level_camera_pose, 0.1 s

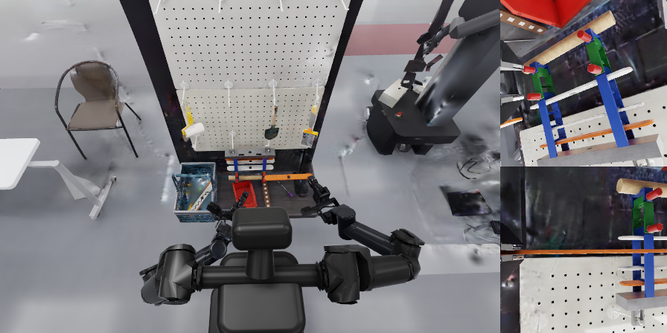R 290 1093 674, -37 1 93, 0 -100 1, 4. L -38 1118 598, 34 19 92, 35 -93 6, 25. Camera 1342, -1 82 57, 100 1 0
R573773419463501593500400501004 L491779400534519592535407506025

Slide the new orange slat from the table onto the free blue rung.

R580772422464500593499400500000 L490779400534522591542409507026
